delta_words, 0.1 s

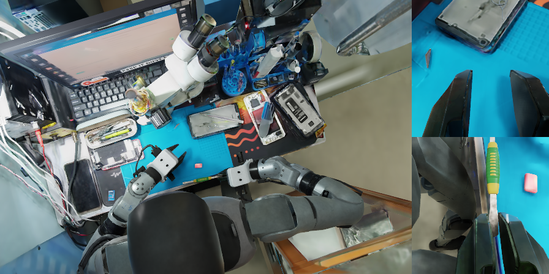R 58 813 -88, -81 55 -20, -20 5 98, 6. L -63 799 -12, 59 56 58, 70 -1 -71, 26. Camera 851, 2 100 4, 100 -2 0

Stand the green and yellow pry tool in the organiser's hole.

R left 1 up 2 away 2 cw 1 close 6 L left 2 up 1 tipaway 0 close 1
